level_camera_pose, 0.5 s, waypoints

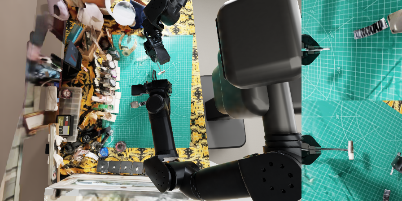R 21 965 371, 8 97 -22, -91 -2 -42, 2. L 76 968 185, 25 97 2, -1 -2 100, 4. Camera 1011, 0 99 16, 100 0 0
R505741343508597478409498458002 L519742296525597502499498600004

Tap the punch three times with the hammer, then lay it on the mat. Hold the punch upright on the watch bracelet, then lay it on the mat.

R505746343510597478410500456000 L518745296526597500499500600001
